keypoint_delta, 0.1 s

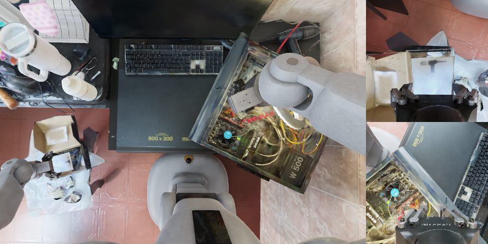R 167 688 111, -13 99 6, -40 -11 91, 23. L -599 1116 -152, 0 100 -1, 23 -1 -97, 87. Camera 971, 2 100 5, 100 -2 0

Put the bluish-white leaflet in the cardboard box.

R500500500502500496498499504 L489533499499500506499499496
